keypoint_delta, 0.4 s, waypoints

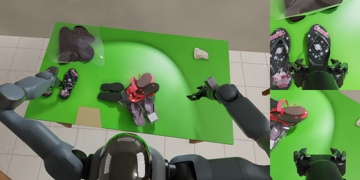R 368 1099 388, -26 90 34, 79 0 61, 86. L -466 1239 484, 6 96 26, 98 0 -22, 100. Camera 1257, 1 94 34, 100 -1 0

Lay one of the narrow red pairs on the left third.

R500500500497500497504500503 L508425492506497494509503503
